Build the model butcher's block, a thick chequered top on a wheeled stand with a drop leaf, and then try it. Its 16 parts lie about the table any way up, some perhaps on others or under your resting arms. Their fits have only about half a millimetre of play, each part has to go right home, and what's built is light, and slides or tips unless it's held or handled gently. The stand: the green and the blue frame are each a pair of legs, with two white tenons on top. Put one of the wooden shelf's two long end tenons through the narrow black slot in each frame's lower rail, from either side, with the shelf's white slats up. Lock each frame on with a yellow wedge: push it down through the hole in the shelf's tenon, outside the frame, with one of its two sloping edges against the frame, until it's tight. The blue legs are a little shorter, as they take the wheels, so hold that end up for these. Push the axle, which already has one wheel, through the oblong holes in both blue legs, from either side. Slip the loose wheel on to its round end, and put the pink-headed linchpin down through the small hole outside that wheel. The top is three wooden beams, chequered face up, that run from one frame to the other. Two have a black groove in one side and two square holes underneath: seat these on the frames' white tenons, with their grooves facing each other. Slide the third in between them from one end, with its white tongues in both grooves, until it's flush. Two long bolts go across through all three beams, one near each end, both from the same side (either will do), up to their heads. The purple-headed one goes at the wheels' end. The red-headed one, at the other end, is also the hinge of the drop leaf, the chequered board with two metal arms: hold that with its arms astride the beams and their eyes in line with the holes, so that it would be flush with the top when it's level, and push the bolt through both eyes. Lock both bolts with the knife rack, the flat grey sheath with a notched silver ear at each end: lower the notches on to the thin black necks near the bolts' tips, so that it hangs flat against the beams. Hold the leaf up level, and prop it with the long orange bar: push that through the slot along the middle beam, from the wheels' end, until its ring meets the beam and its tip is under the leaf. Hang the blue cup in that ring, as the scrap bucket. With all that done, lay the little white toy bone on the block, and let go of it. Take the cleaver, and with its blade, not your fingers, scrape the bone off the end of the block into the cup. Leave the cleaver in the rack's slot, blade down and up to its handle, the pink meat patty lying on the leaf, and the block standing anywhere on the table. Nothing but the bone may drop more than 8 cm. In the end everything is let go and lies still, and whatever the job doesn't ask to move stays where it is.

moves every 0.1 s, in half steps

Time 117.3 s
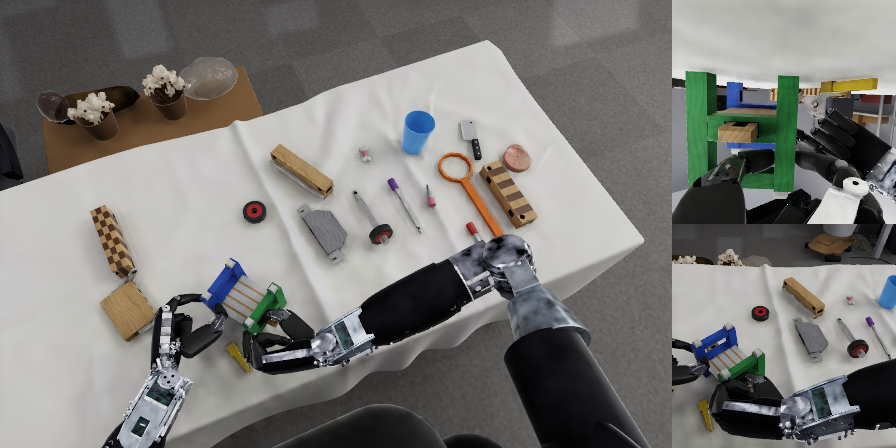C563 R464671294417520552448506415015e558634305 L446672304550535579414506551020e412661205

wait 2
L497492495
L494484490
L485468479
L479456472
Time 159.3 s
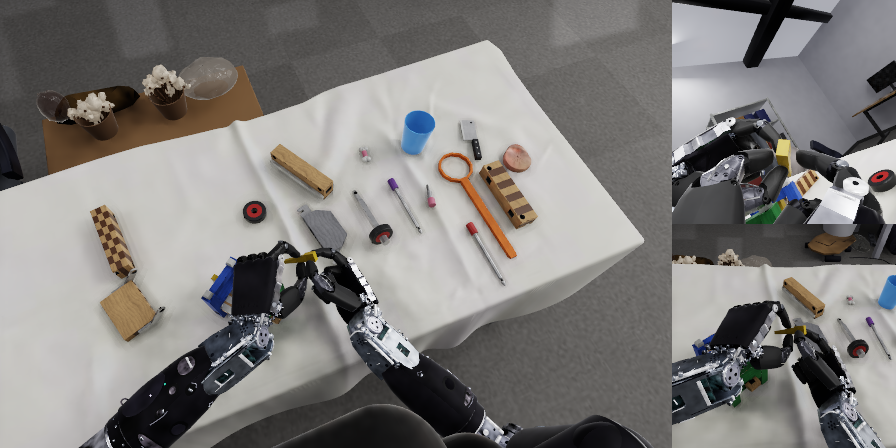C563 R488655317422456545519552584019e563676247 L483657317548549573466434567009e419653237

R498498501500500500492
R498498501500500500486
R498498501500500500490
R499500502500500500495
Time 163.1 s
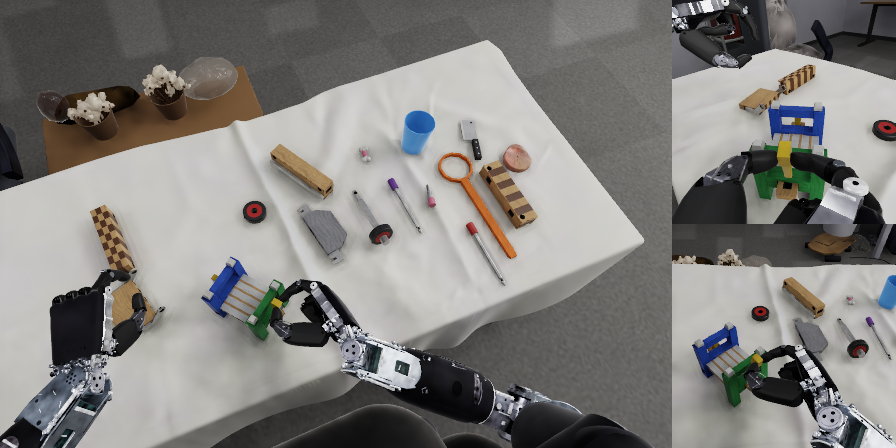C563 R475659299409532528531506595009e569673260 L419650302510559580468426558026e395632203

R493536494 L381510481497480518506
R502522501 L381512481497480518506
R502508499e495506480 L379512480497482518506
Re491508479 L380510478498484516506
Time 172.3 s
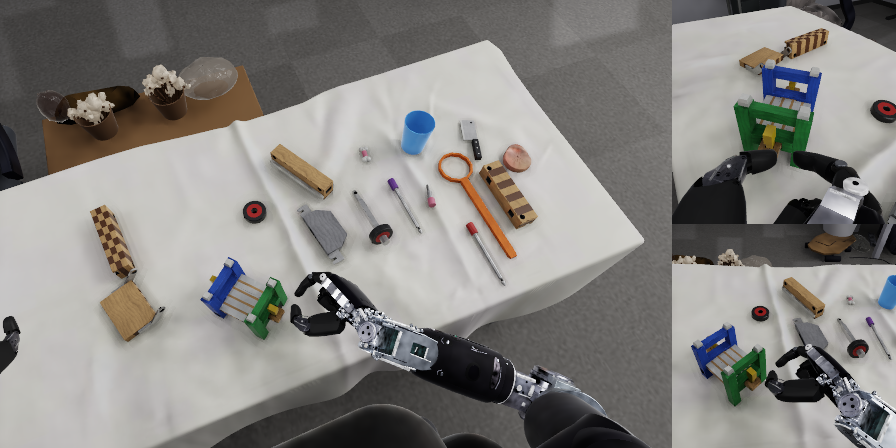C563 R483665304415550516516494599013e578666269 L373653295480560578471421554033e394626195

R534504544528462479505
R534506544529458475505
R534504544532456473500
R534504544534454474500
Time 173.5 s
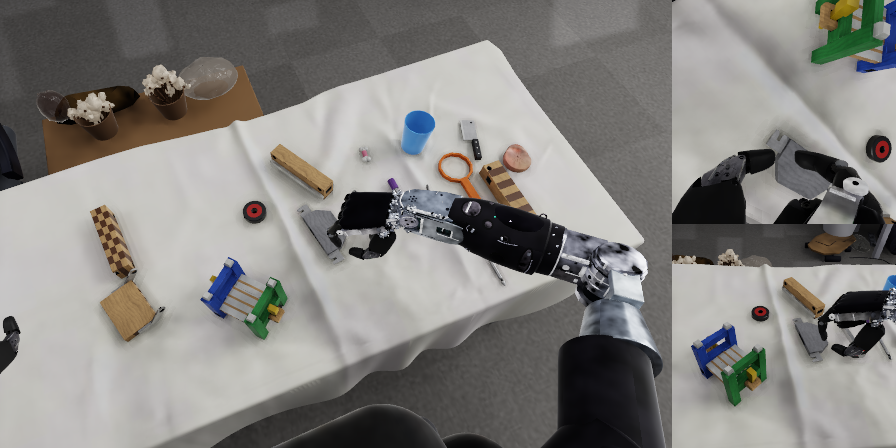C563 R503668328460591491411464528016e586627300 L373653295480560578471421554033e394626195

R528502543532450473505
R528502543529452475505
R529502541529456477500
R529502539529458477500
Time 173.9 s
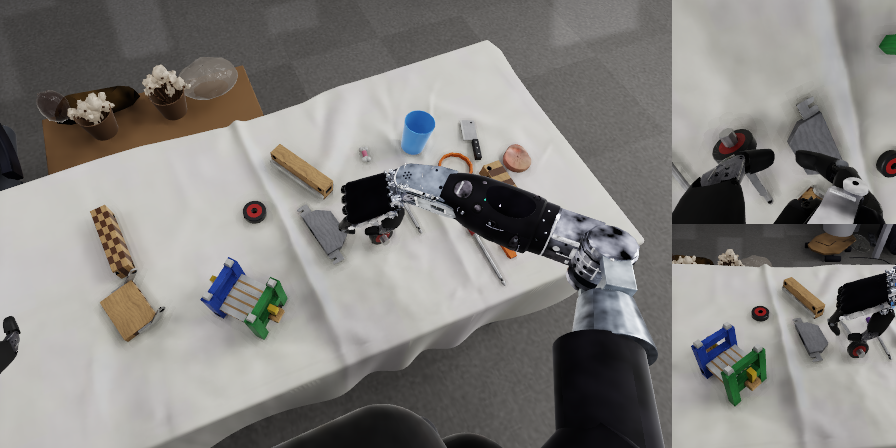C563 R510669337480598502403480488018e581622303 L373653295480560578471421554033e394626195

R527504538524462479500
R527504538522464481500
R528510536519470484500
R524516533516476488500
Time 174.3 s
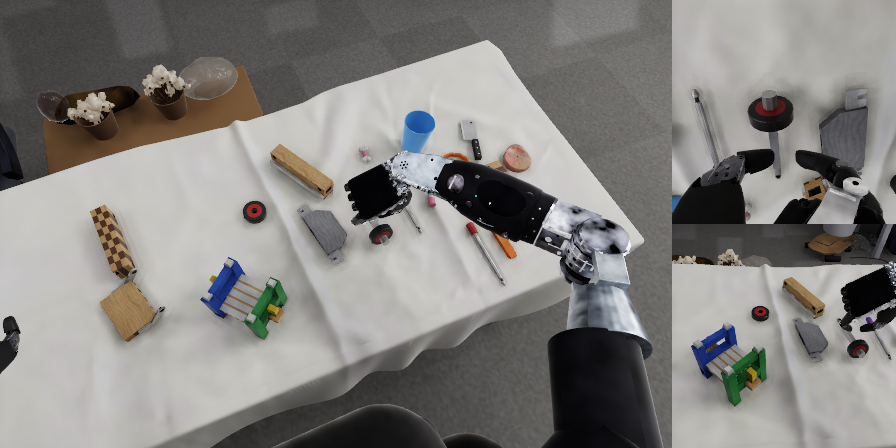C563 R516671345491599514408497461018e578620305 L373653295480560578471421554033e394626195

R513528520508488494500e483484508
R502532509e483488508
R501518504
R499506502
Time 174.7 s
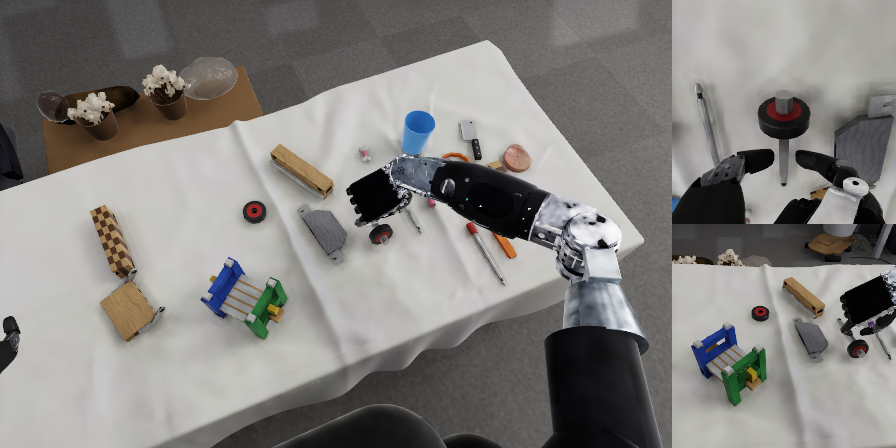C563 R517675346492598516409499459018e576619306 L373653295480560578471421554034e394626195

hold
hold
hold
R499512502
R499522502
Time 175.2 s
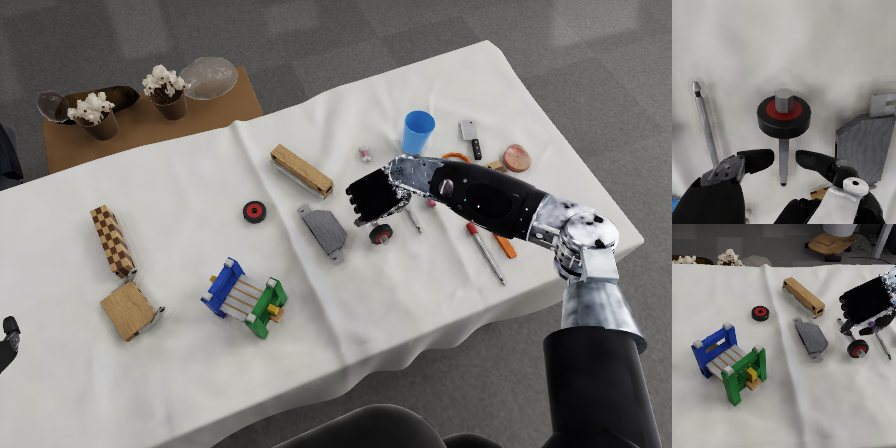C563 R517677347491598516409499458018e575619306 L373653295480560578471421554034e394626195

R499524502
R501520502499500498500e486488507
R502514501e488480507
R499506502
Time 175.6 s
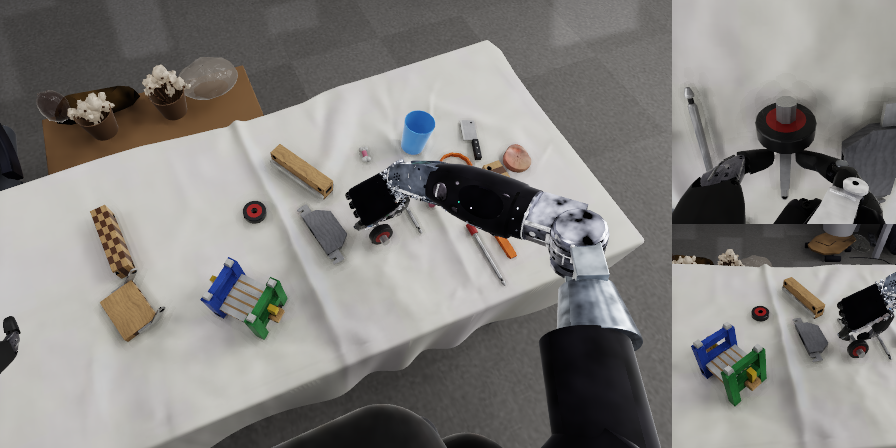C563 R517680347493598516409500458018e573618307 L373653295480560578471421554034e394626195

R499508502
R499510502
R500510500
R500510500500500500496e491484504
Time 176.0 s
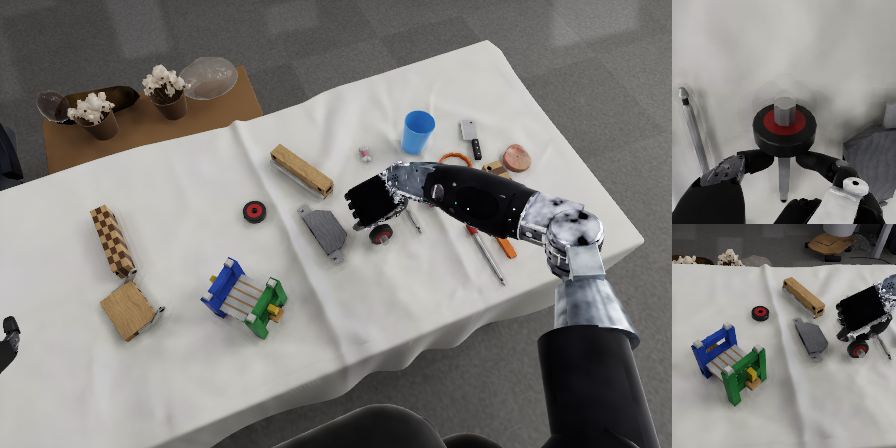C563 R517682347492598516409499458018e572619307 L373653295480560578471421554034e394626195

R502508501e488480505
R501500502502500499493
R499502502500500500494
R500502500500500500487
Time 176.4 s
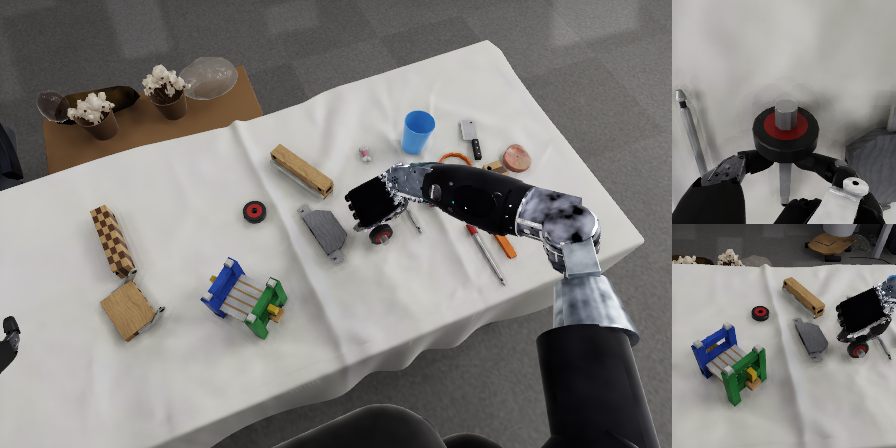C563 R517683348492598516409499458012e570617308 L373653295480560578471421554034e394626195

R502502501501500498489
R502502499500500500495
R502502499500500500495
R500500500500500500495
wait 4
R501486498
R501472498
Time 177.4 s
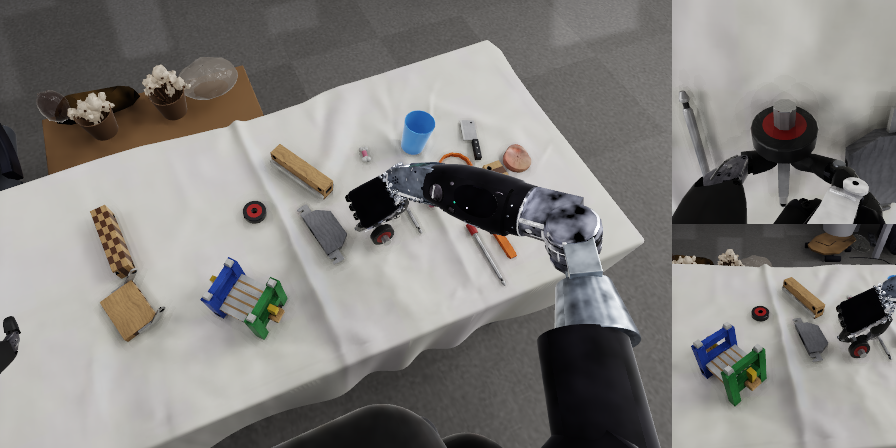C563 R517682347493598516409500458009e571615308 L373653295480560578471421554034e394626195

R502452494
R503438488
R502460492e511464499
R500486500e498480501
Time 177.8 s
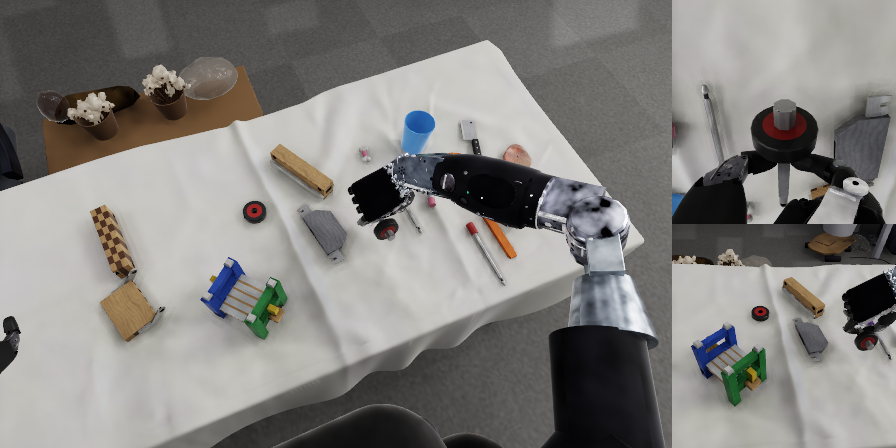C563 R518673346492598516409500459009e574610307 L373653295480560578471421554034e394626195

hold
hold
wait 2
R483490487494512509495 L542494505499504496500
R468482473488522515495 L585486508496510493500
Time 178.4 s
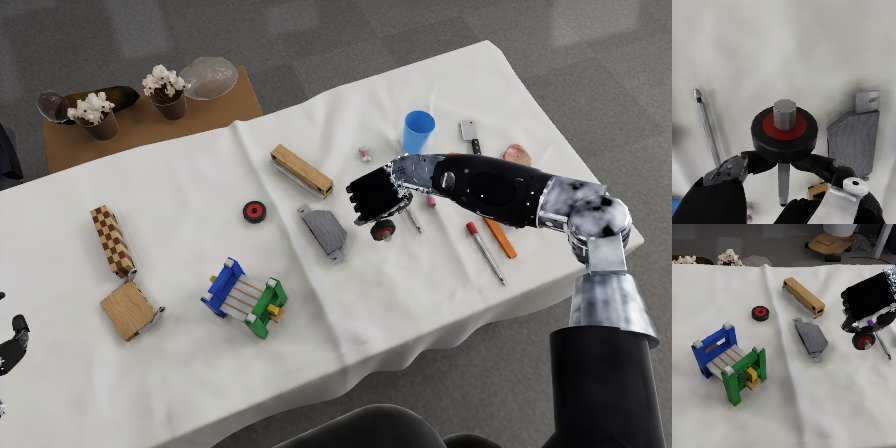C563 R515672344489598514407495464009e575609307 L380652296483561578471422555034e394626195

R461480467484528521495 L605480509494514490500
R463482467481532524495 L611478511495516488500
R465482468478536527495 L613476511495518486500
R466482466477540531495 L613476511494520484500
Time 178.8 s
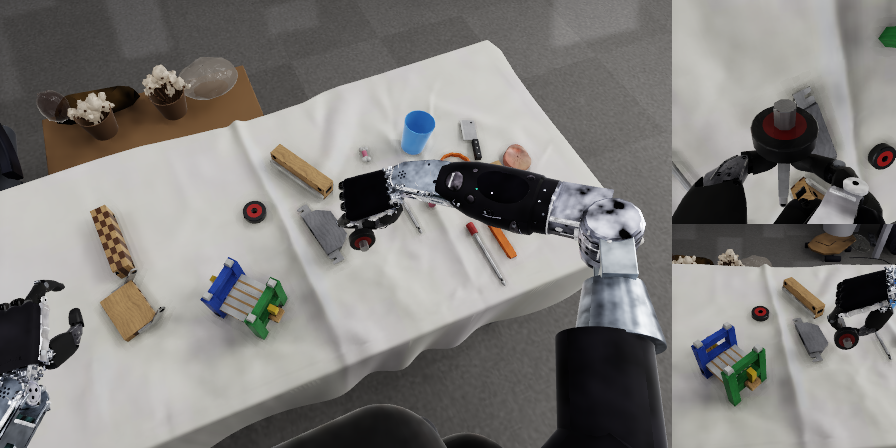C563 R507668337472596504404472492009e578610306 L403648298499566576471428562034e394625197

R466484466475542533495 L615476512492522483496
R467484467473544532495 L615474512494522484500
R466482466472546534495 L614474514494522482500
R466482466474546535495 L616476514493524481500
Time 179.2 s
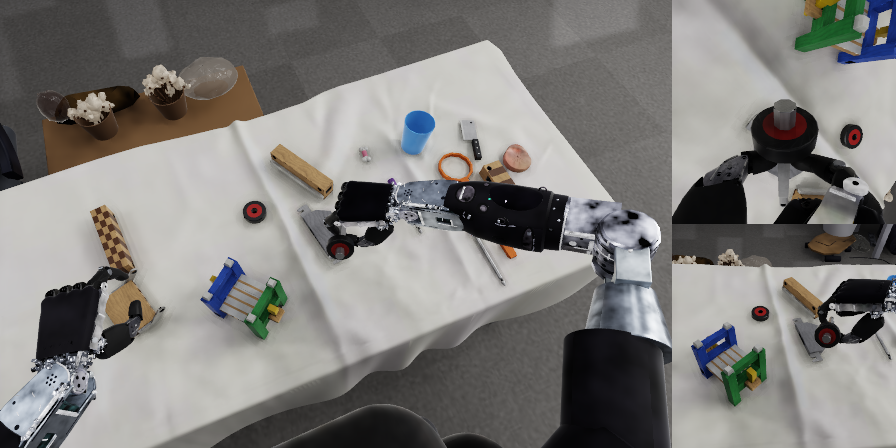C563 R499663331449586500418452532009e583613303 L427644300519569570472436571034e395629204

R466484464474544535495 L617474512493524481500e512536557
R466484464472544534495 L617474512494522482500e517538562
R464484464473542532495 L615474512496522482500
R462484463475540531495 L617474512494522484500
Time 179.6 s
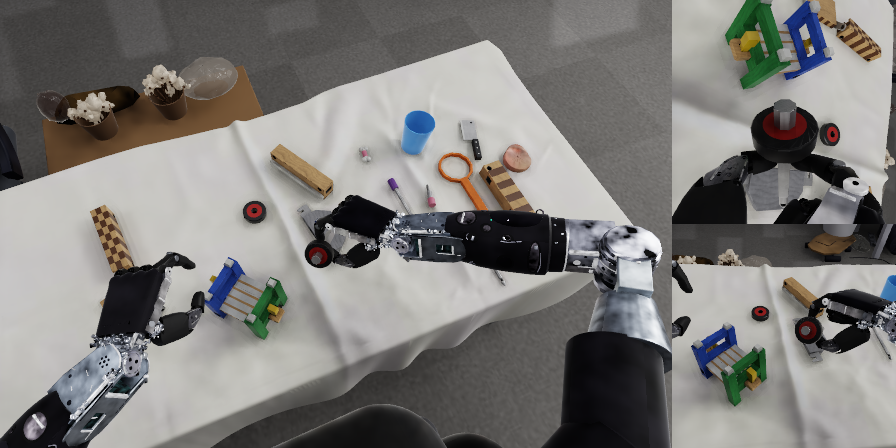C563 R492660324430571507449444565009e586620301 L451639303539569561476443579034e398635217

R463484461478536529495 L613474511493520486500
R463482461478534527495 L611476511495518486500
R460482463481528524495 L590484511495516488500
R460482463484524521495 L572490511495514488500
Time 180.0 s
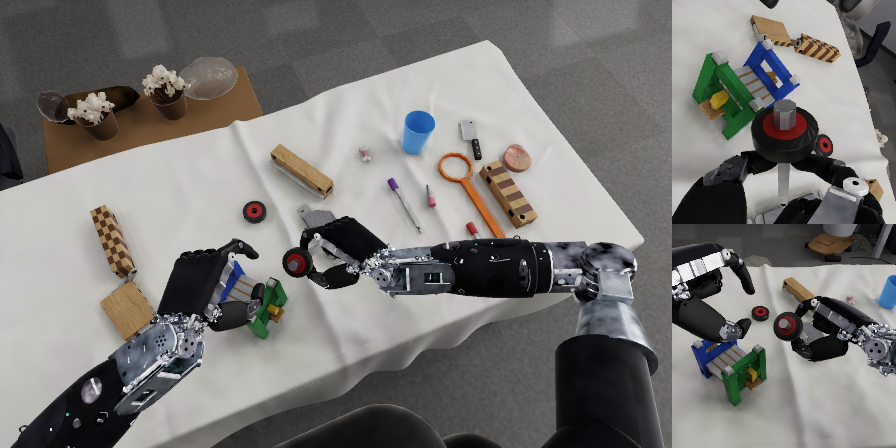C563 R484656317421559517478447582009e585629300 L472636305553567553481449584034e405639231

R478490475491512512495e488540491 L543506509498506493500
R493496488e498520493 L525520509
L509516506
L503506503e506512502
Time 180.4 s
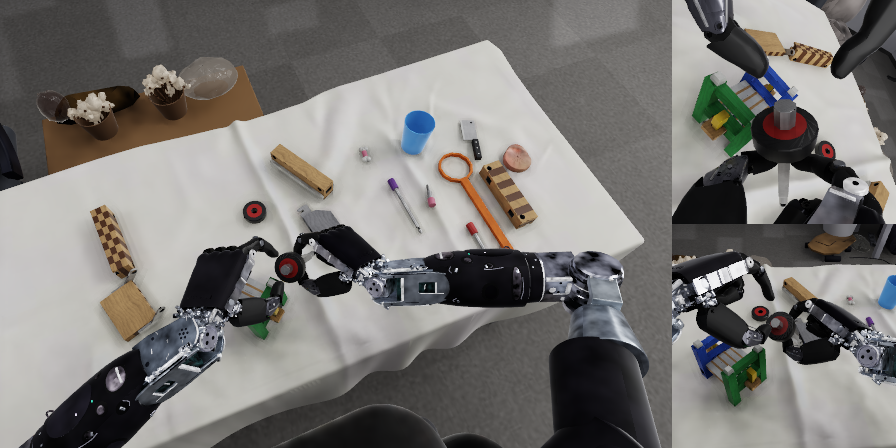C563 R482655315419556517482449584009e583634299 L477638306555566551482450585034e408641235

Le504510499
hold
hold
hold
L499506502
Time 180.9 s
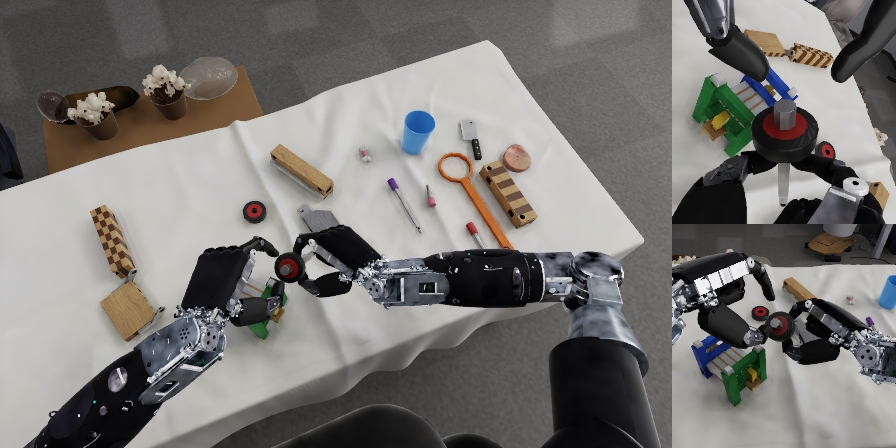C563 R482655315419556517482449584009e583634299 L477638306555566551482450585034e409642235

L503512505
L505514505
L505514503
L505512503
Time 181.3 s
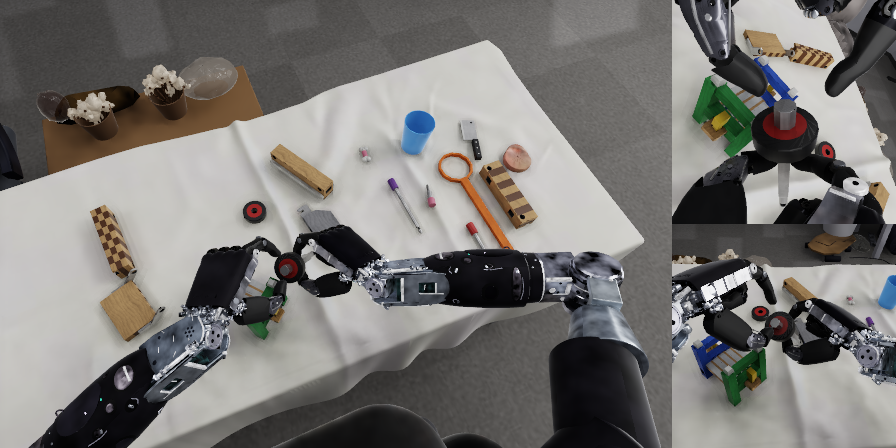C563 R482655315419556517482449584009e583634299 L477640307555566551482450585034e409643235

L504508501
L504508501502502501500
L503508503
L503510503
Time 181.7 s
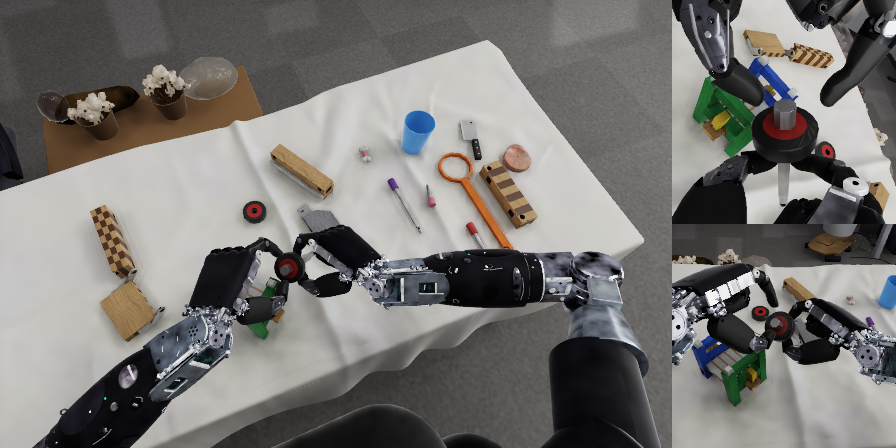C563 R482655315419556517482449584009e583634299 L478642307555566551482449584034e410644235

L503508503e509516498
L504510501e511518499
L504508501
L503506503
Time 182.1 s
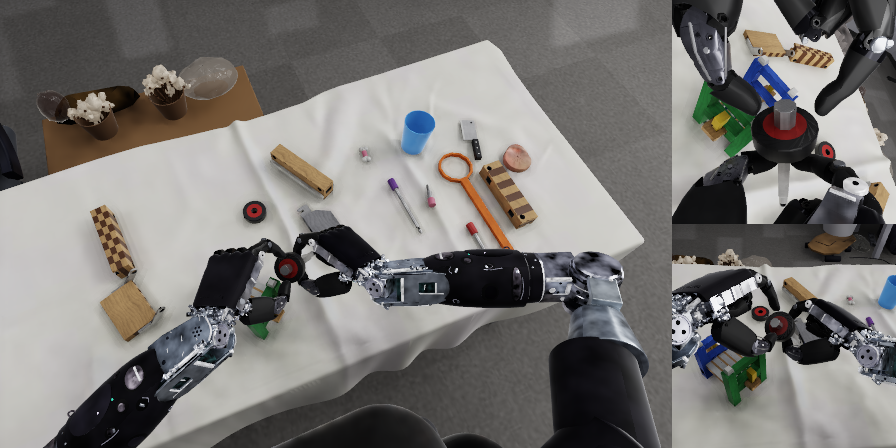C563 R482655315419556517482449584009e583634299 L478644308555566551482449584034e411646235

L503508503
L503508503
L504508501
L504504501502500501489
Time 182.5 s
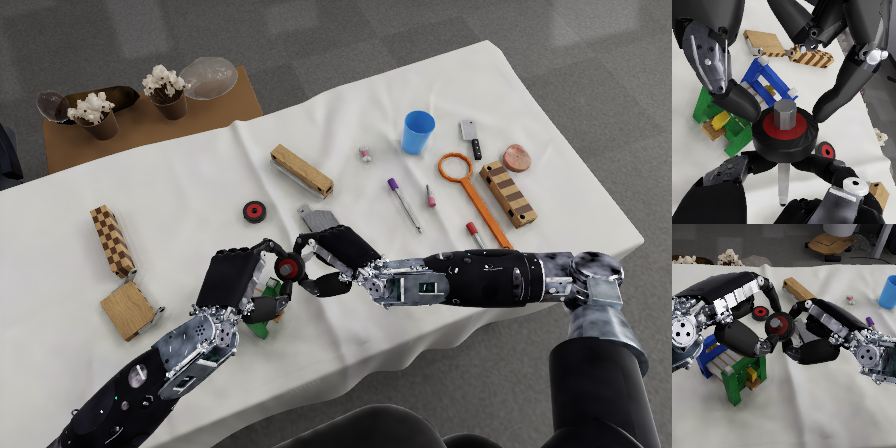C563 R482655315419556517482449584009e583634299 L479645308555566551482449584031e412647235

L504504501502500501489
L504504501500500500490
L502504501500500500494e511516499
L502502501500500500483e509514498
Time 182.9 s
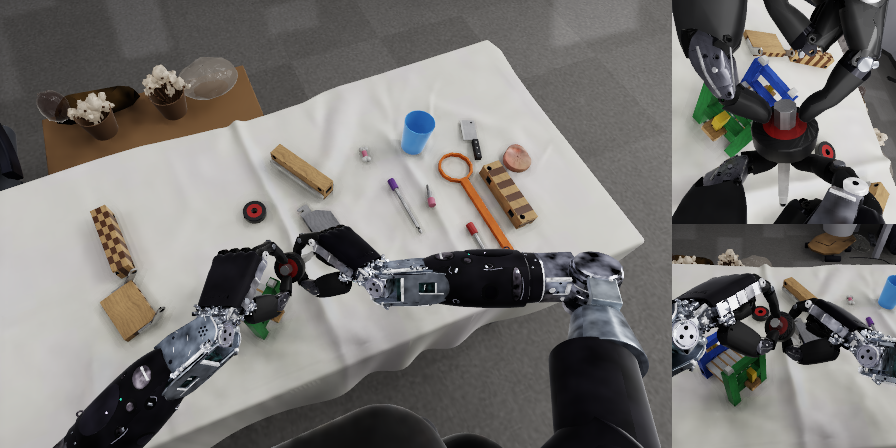C563 R482655315419556517482449584009e583634299 L479645309554566552482448584018e413648235

L502502501499502498486
L502500501500502500492
L502500499500500500492
L502500499500500500492
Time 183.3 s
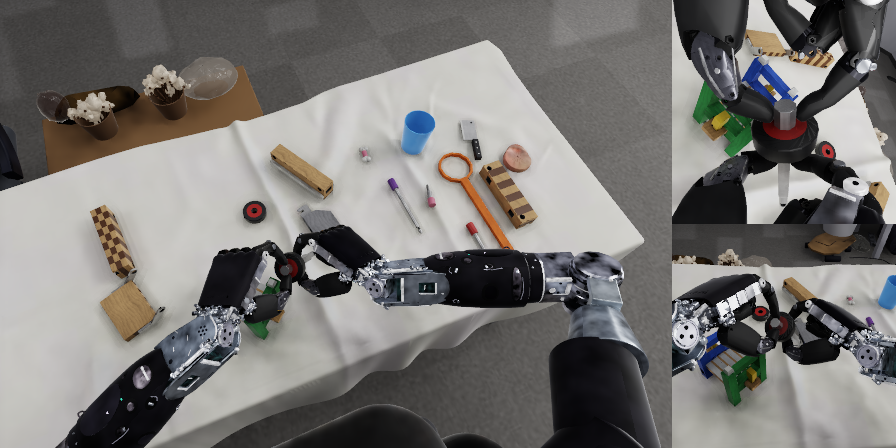C563 R482655315419556517482449584009e583634299 L479645309555566552482449584013e413649235

hold
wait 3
R500500500500500500520
R500500500500500500520
R500500500500500500510
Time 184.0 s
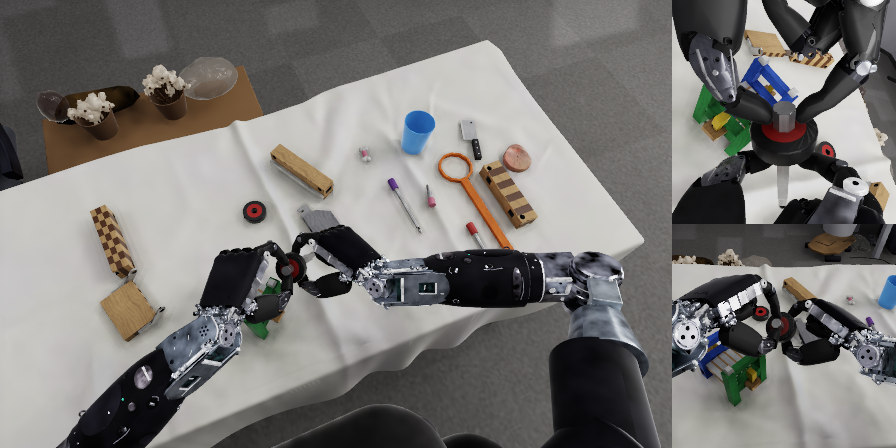C563 R482655315419556517482449584017e583634299 L480645309555566552482449584013e413649235

R500500500500500500505
hold
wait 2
R506496500
R515490498
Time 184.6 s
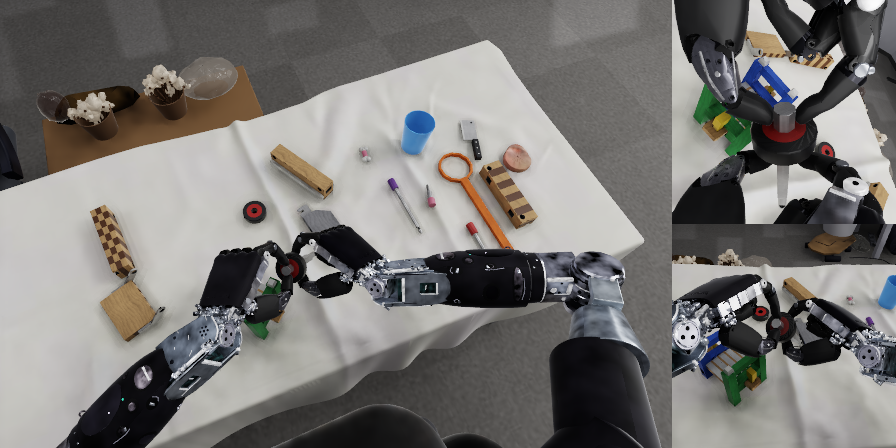C563 R483654315419556517482448584018e585633298 L480645309555566552482449584013e413649235

R530480496
R541474492
R546472491
R548472492
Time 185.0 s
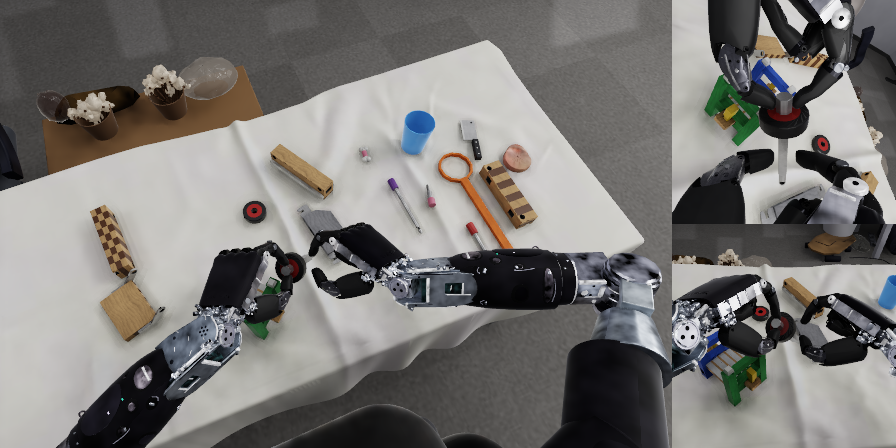C563 R491648313419556517482448584018e591629296 L480645309555566552482449584013e413649235

R528484497
R508496500
hold
hold
L481480485508506510492
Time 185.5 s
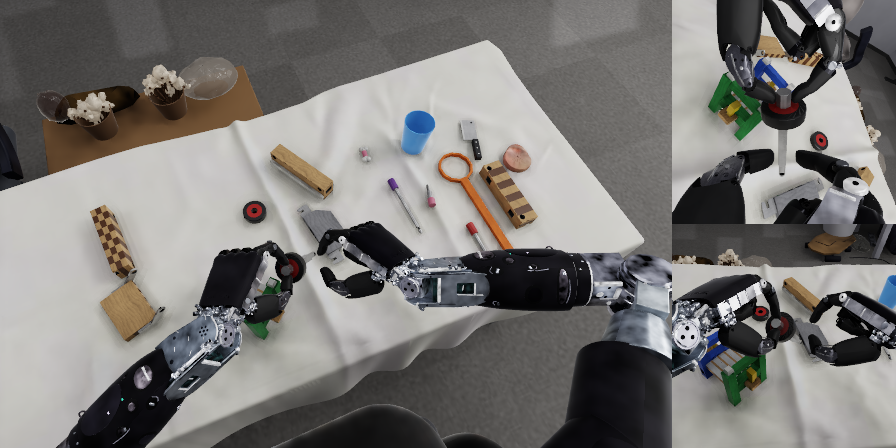C563 R493647313419556517482448584018e594626295 L479645308555566551484448584013e412648234

L465458470515514521492
L452458462523516529492
L447470457527518532492
L444484454528520536492
